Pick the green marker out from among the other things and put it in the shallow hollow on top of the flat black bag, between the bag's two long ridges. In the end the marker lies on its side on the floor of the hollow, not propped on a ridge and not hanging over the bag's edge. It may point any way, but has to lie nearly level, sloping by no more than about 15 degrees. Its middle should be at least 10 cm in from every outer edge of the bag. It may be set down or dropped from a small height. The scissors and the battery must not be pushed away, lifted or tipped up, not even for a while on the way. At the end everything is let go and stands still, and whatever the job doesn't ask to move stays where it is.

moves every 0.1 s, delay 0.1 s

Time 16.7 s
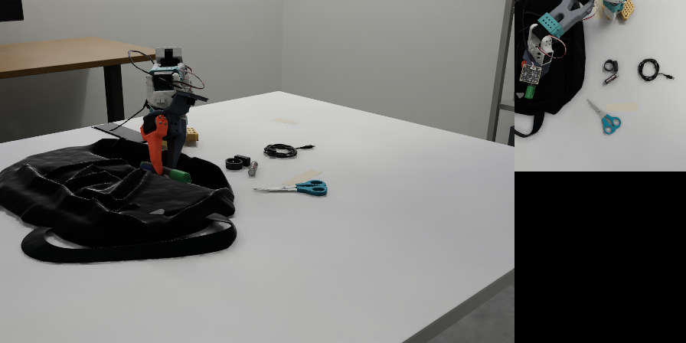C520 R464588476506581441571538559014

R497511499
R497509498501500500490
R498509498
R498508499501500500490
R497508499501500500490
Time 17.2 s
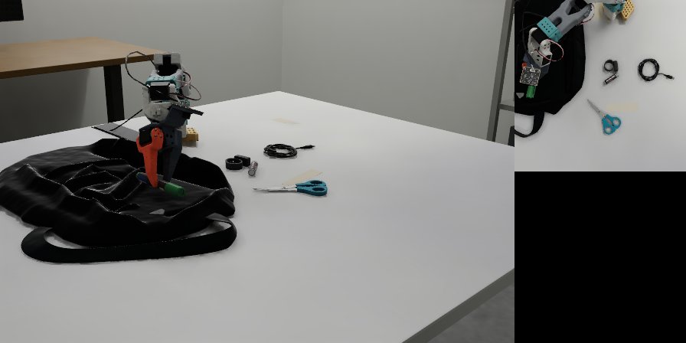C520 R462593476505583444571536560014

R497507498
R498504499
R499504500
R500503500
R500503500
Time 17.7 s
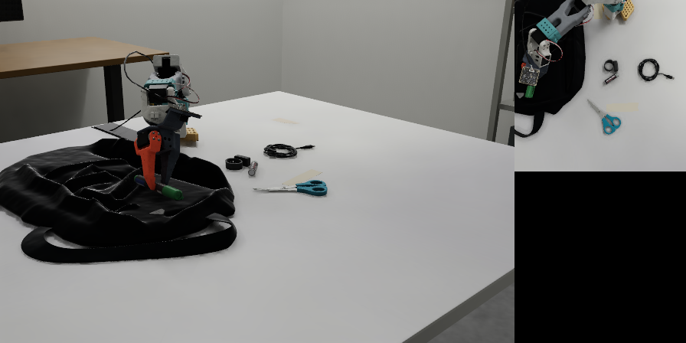C520 R461593475504582443572537559014

R500504500
R500504500
R500503500
R500503501
R500503501
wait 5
R500501501501500500519
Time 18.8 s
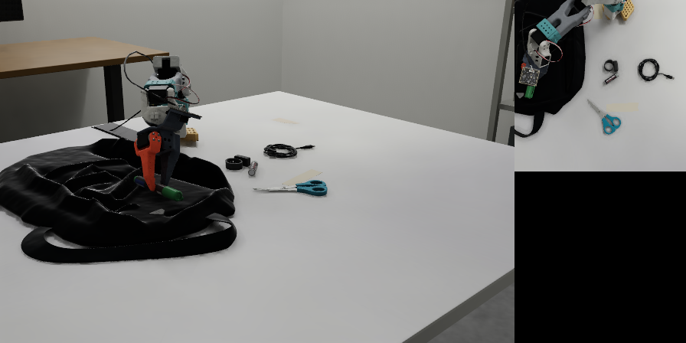C520 R461594474504582443571538559014

R500501501501500500519
R500500500500500500516
R500496499
R500496499
R500497499
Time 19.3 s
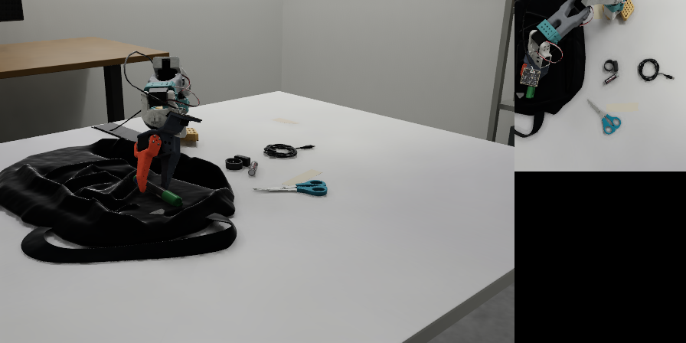C520 R461595475504583444571537560032

R500498499
R502482506
R503464512499499500500
R502456517
R502458521
R502476514
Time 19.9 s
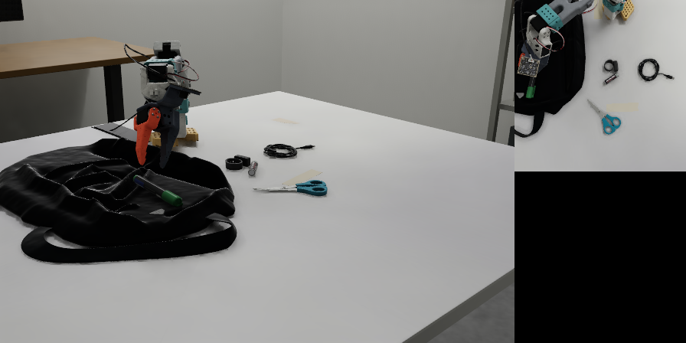C520 R461583481504583444571537560032

R502490503
R502500501
R501501501
R501501502
R501500501
hold
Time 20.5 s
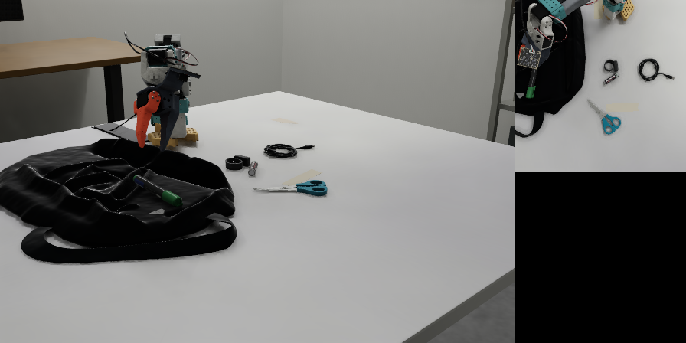C520 R461579483504582443571537560032

hold
hold
hold
hold
hold
hold
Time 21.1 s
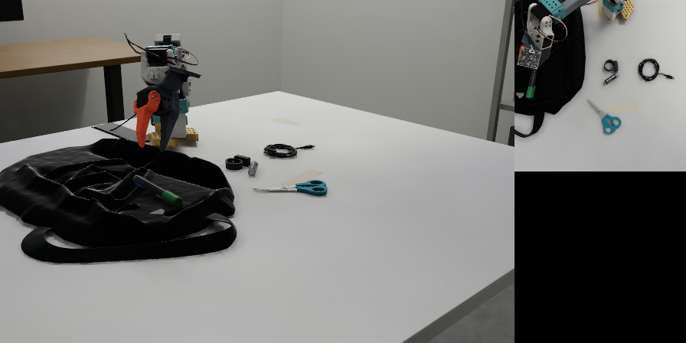C520 R461579483504582444571537560032

hold
hold
hold
hold
hold
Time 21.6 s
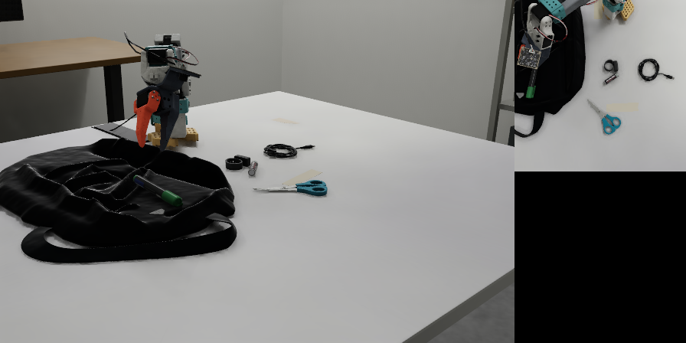C520 R461579483504582443571537560032

hold
hold
hold
hold
hold
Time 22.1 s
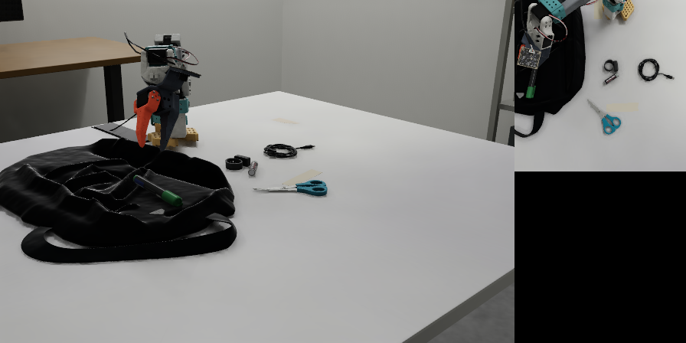C520 R461579483504582443571537560032

done
